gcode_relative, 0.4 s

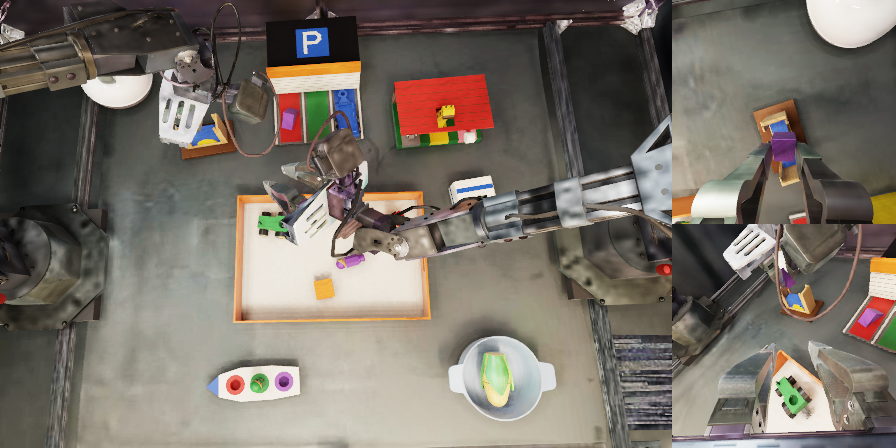R 98 67 132, 53 77 -36, 68 -64 -36, 33. L 221 218 92, 6 24 -97, 98 -19 1, 19. Camera -108 -17 725, 22 1 -98, -4 -100 -2

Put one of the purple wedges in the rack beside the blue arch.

T1 G91 G1 X-0.2 Y0.4 Z0.6 A0.1 B0.0 C-0.1 S33.8
T2 G91 G1 X0.0 Y0.0 Z-11.5 A0.6 B-0.2 C0.2 S6.9
